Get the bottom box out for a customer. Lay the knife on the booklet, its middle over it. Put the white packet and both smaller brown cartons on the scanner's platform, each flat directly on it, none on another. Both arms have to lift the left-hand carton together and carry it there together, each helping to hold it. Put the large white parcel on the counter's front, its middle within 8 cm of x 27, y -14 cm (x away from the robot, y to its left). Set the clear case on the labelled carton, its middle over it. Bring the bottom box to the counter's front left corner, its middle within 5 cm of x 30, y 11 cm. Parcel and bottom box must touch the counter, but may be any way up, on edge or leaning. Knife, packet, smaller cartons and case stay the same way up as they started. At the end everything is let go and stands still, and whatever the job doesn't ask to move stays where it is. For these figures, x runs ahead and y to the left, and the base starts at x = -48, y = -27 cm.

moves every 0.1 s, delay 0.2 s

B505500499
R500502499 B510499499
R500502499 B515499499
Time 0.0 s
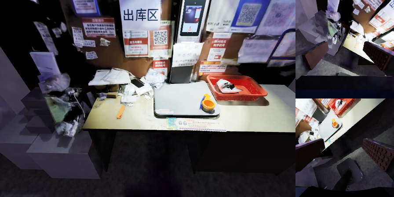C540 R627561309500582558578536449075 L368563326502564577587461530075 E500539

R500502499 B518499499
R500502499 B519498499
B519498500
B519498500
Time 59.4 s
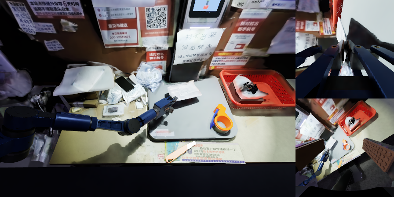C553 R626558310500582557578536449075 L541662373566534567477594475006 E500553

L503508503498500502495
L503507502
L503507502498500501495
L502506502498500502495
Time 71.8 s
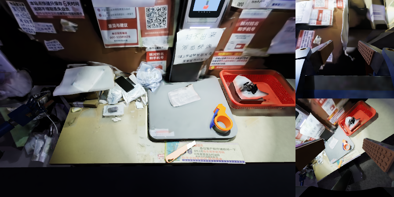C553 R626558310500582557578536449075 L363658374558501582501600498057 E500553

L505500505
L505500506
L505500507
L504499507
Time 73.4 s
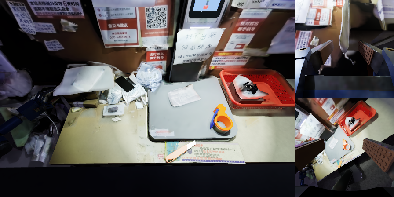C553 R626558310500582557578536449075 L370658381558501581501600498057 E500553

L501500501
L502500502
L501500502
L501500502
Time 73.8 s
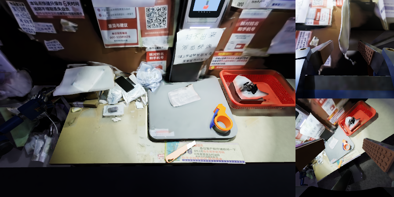C553 R626558310500582557578536449075 L370658382558501581501600499057 E500553

L502500502
L502500502
hold
L501500502
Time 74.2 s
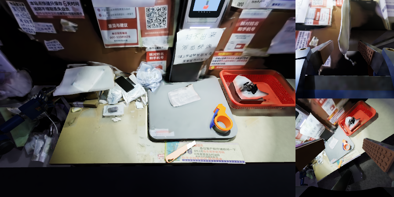C553 R626558310500582557578536449075 L371658383558501581501600499057 E500553

hold
hold
hold
hold
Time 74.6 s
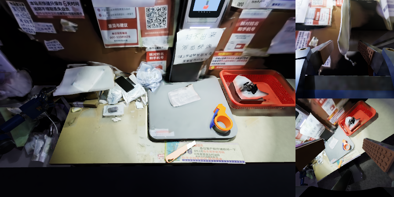C553 R626558310500582557578536449075 L371658384558501581501600499057 E500553

hold
L500500500500500500460
L500500500500500500460
L500500500500500500460
L500499500500500500474
L500500500500500500489
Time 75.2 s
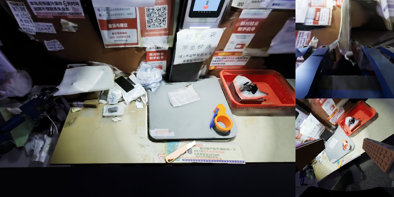C553 R626558310500582557578536449075 L371658384558501581501600499019 E500553

L500500500500500500489
L500500500500500500489
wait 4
L500494498
L500488497
L499486497
L499486497
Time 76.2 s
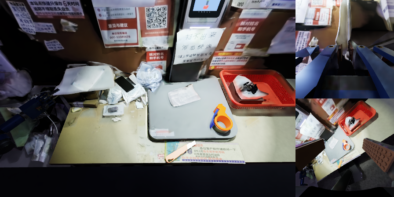C553 R626558310500582557578536449075 L372657383558501581501600498012 E500553

L499490498
L499490498
L500488497
L499487497
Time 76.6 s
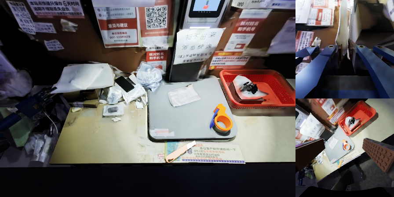C553 R626558310500582557578536449075 L371653382558501581501600498012 E500553

L499486497
L499490498
L499496500
hold
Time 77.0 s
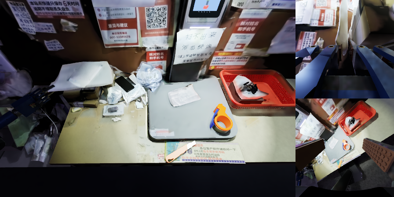C553 R626558310500582557578536449075 L372647381558501581501600498012 E500553

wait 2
L505505485
L516516446500503501490
L526520405499504501490
L530511384498502500490
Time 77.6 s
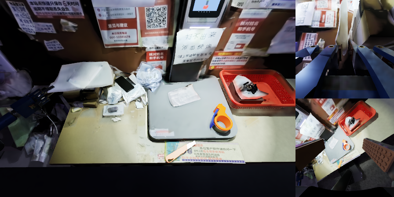C553 R626558310500582557578536449075 L374647375559501581500600499012 E500553

L527497388
L520486411499498499490
L511486446499497498490
L503495480
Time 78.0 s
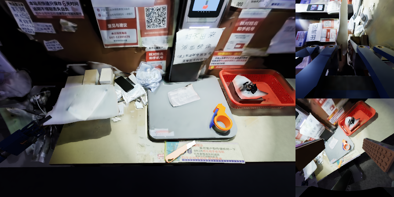C553 R626558310500582557578536449075 L386649330561501579500600499012 E500553

L500500497
hold
hold
hold
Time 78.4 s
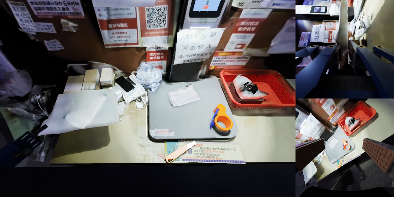C553 R626558310500582557578536449075 L388646320559501581501600498012 E500553

L502505497
L510518488
L520534476500501500490
L530545466
L540549458500502500490
L548548454
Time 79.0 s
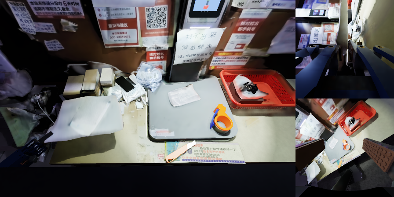C553 R626558310500582557578536449075 L394656313560501580500600499012 E500553

L551541455
L550532459499501499490
L541523468
L526512481
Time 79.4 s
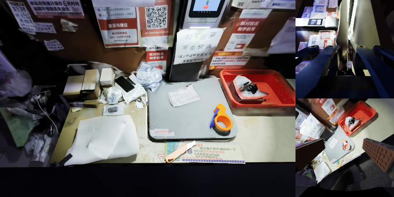C553 R626558310500582557578536449075 L414675295562501579500600499012 E500553

L510504492
L502501498
hold
hold
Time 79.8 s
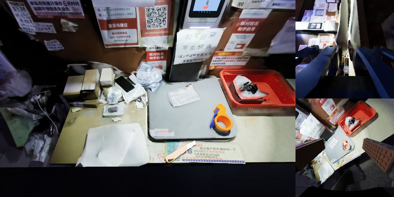C553 R626558310500582557578536449075 L423680288562501578501600498012 E500553

hold
L500503500
L500506500
L500506500
L500505500
L501505500
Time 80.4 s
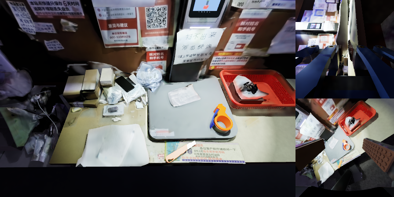C553 R626558310500582557578536449075 L423682287562501578500600498012 E500553

L501505500
L500504500
L500504500
L501504500
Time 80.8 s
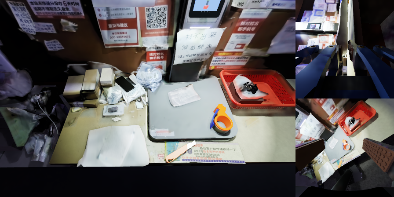C553 R626558310500582557578536449075 L423684287562501578500600498012 E500553

L501503500
hold
L500502501499500501490
L500503500
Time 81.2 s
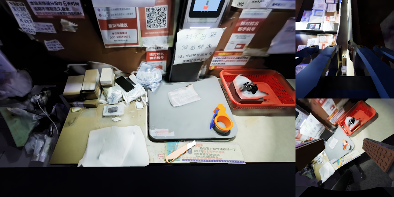C553 R626558310500582557578536449075 L423685287562501578500600498012 E500553

L500502500
L500502500
L500502500
L500502500
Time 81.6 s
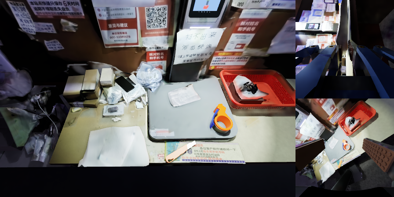C553 R626558310500582557578536449075 L423686287562503578499600497012 E500553

L500502500
L500502500
L501502500
L501503500
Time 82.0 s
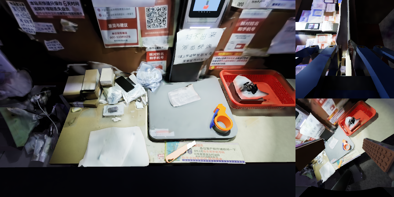C553 R626558310500582557578536449075 L423687287562503578499600497012 E500553

L500502500
hold
hold
hold
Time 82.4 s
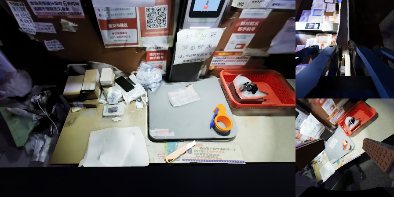C553 R626558310500582557578536449075 L423687287562502578500600497012 E500553

hold
L500500500500500500532
L500500500500500500532
L500500500500500500527
L500500500500500500509
hold
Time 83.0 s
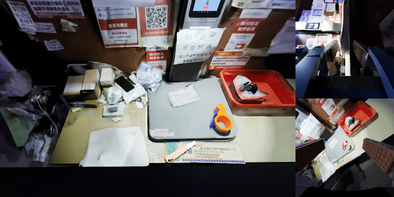C553 R626558310500582557578536449075 L423688287562502578500600497038 E500553

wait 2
L496500496
L493500491
L494500492
L494500492
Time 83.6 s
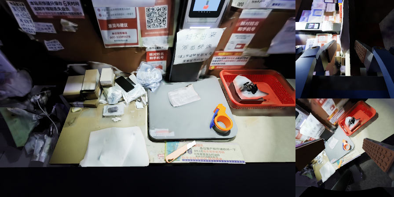C553 R626558310500582557578536449075 L422688287562502578500600498042 E500553

L493500490
L494500492
L494500493
L494500492
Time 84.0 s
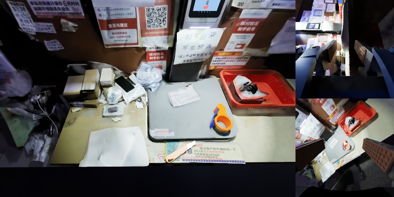C553 R626558310500582557578536449075 L419688283562502578499600498042 E500553

L494501491
L495499492
L495498494
L497499497
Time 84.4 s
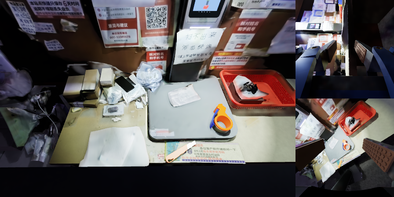C553 R626558310500582557578536449075 L416688280562502578499600497042 E500553

L498497497
L497494496
L497491496
L497489496
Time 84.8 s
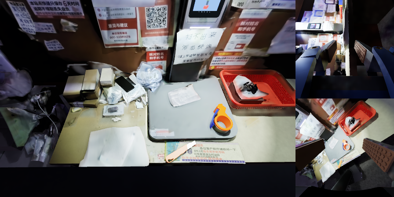C553 R626558310500582557578536449075 L415686278562502578500600497042 E500553

L496488496
L496487496
L497492498
L498498499
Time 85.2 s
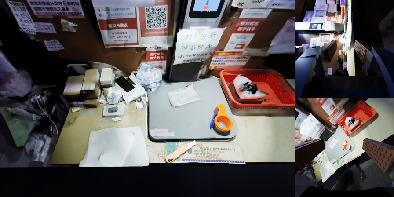C553 R626558310500582557578536449075 L414681276562502578500600498042 E500553

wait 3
B503503502
B505508504
B507512505
B509515505
B510517506
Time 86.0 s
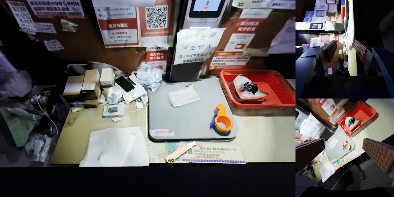C553 R626558310500582557578536449075 L413680276562502578500600498042 E500553

B510517507
B510517507
B510517507
B510517508
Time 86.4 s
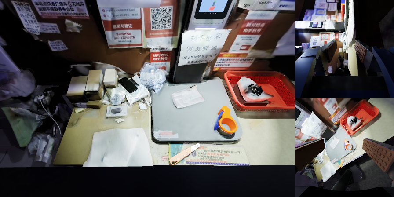C554 R628558311499582557579536451075 L416679271560502580500600498042 E500553

B510517507
B509517508
B509517508
B509517507
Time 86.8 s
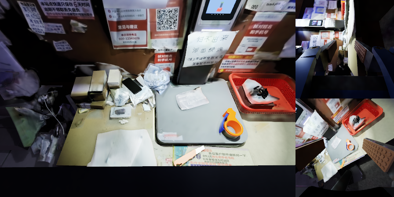C553 R629559309500582557578536449075 L416681274562502579500600498042 E500553

B510517507
B510517507
B510517507
B510517507
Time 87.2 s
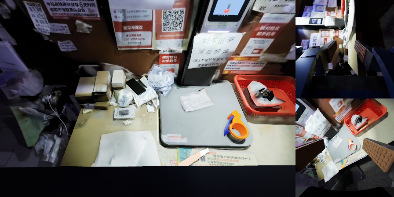C552 R627558312499582557579536450075 L414679275561502579500600498042 E500553

B510517508
B510517508
B510517507
B510517507
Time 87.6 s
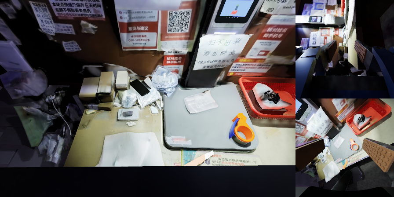C553 R626558310500582557578536449075 L413679274562502579500600498042 E500553

B510517507
B510517507
B510517507
B509517508
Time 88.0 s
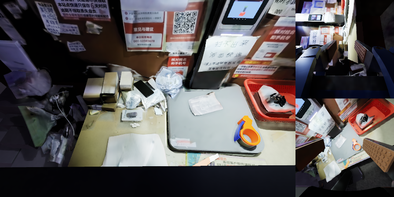C553 R628556307500582557578536449075 L415678273562502578500600498042 E500553

B509517508
B509517507
B510517507
B510517507
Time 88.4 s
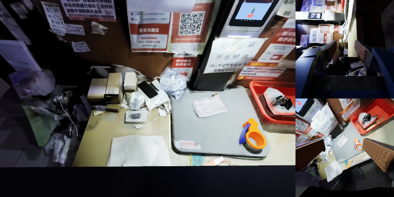C554 R626559308500582557578536449075 L413681272561502579500600498042 E500553

B510517507
B510517507
B510517508
B510517508
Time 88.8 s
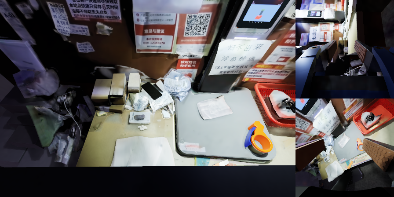C553 R622556312500582557578536449075 L409678276561502579500600498042 E500553

B508512505
B505508503
hold
hold
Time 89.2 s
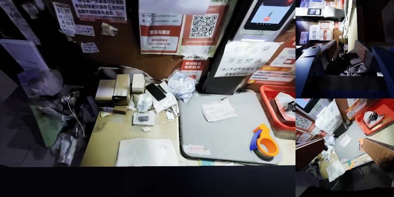C553 R627556308500582557578536449075 L414678274562502578500600498042 E500553

hold
hold
L502499502501501500500
L509496506503504500500
L517492512505507499500
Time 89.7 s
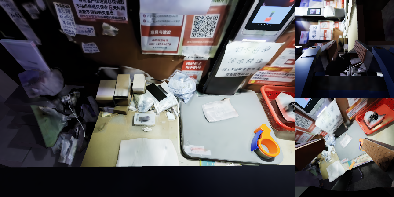C553 R627556308500582557578536449075 L414678274562502578500600498042 E500553

L525488517508511498500
L532483520511514498500
L537479522514517499500
L540476521517519499500
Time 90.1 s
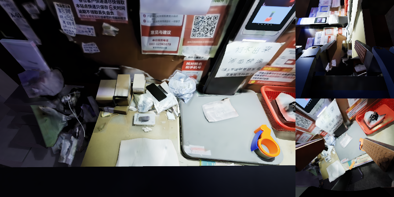C553 R627556308500582557578536449075 L423673279572494569502600507042 E500553

L542473518519522500500
L542472515522524501500
L539472511524525502500
L535475507526526503500
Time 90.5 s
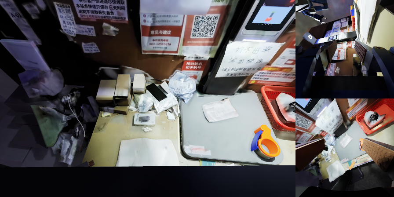C553 R627556308500582557578536449075 L441663287590479539509594532042 E500553

L529478504529526504500
L523484504531526505500
L515490505532527506500
L508496509534526507500
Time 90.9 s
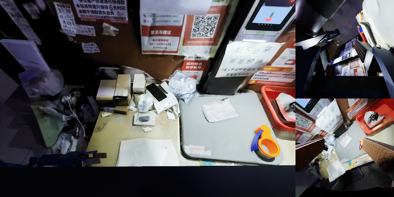C553 R627556308500582557578536449075 L455653289597478491523575562042 E500553

L501501515536525508500
L494506523536524509500
L488508533537522509500
L485508543537521509500
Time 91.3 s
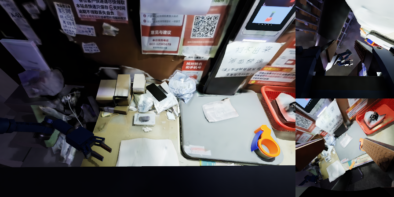C553 R627556308500582557578536449075 L458653292585507448545541579043 E500553

L481505553537520510500
L480501561536518509500
L479495568534516509500
L480489572533515509500
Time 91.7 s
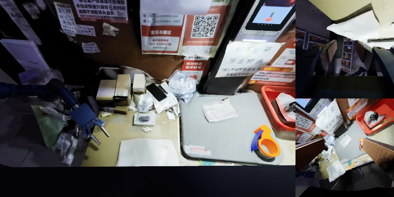C553 R627556308500582557578536449075 L450657312562551440567505574043 E500553

L481482573531513508500
L483476571529511508500
L485472566526510507500
L487471559523508506500
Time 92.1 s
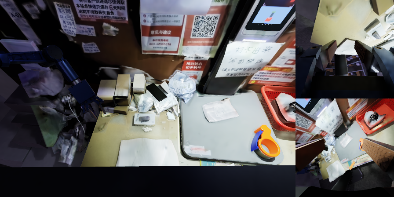C553 R627556308500582557578536449075 L441652342542583463582483554043 E500553

L489472550519506506500
L492475539515505505500
L495481528511504503500
L497489515506502501500
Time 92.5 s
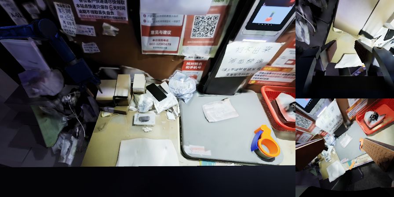C553 R627556308500582557578536449075 L436642364531594485589477539043 E500553

L499496505
hold
hold
hold
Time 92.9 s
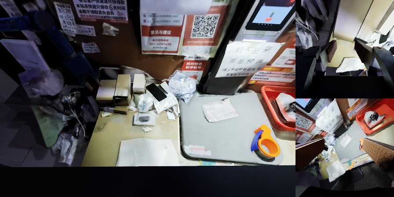C553 R627556308500582557578536449075 L434636372528596494591476534043 E500553

hold
L500504506502501501500
L498514521508503503500
L498524537516506505500
L500528548521508507500
L503526553523511507500
L509520550522513506500
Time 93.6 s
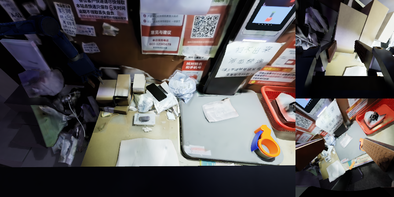C553 R627556308500582557578536449075 L433643384522597511594476523043 E500553

L513514542520513505500
L515509531516511503500
L510506517509507502500
L504503505503503501500
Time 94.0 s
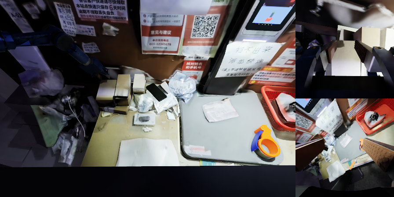C553 R627556308500582557578536449075 L438651405519590538598480497043 E500553

hold
hold
hold
hold
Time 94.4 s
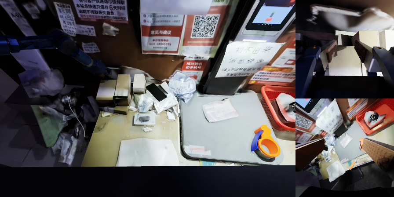C553 R627556308500582557578536449075 L439652408520588542598482492043 E500553

R500500500500500500460 L500505502
R500500500500500500460 L501511505
R500500500500500500460 L501510505
R500500500500500500460 L501507503
R500500500500500500471 L501507502
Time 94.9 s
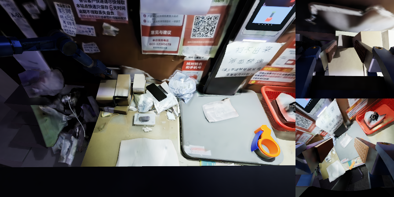C553 R627556308500582557578536449037 L439654410520588542598482492043 E500553

R500500500500500500486 L502507502
L502506503
L502508504
L502509504
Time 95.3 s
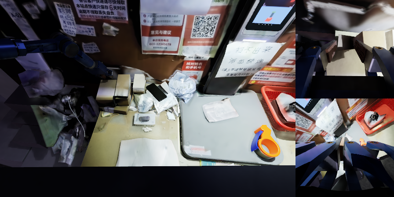C553 R627556308500582557578536449000 L440657411520588542598482492043 E500553

L502510504
L503510504
L502507502
L501503500
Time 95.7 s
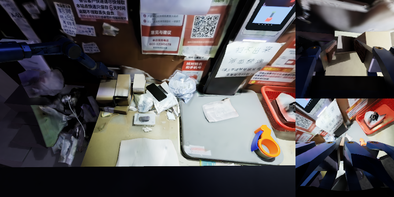C553 R627556308500582557578536449000 L440661413520588542598482492043 E500553

L501501499
L501501498
L500501496
L499500495
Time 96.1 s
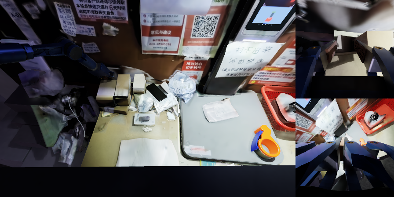C553 R627556308500582557578536449000 L441662413520588542598482492043 E500553

L499500491
L500500487
L499500486
L499500487
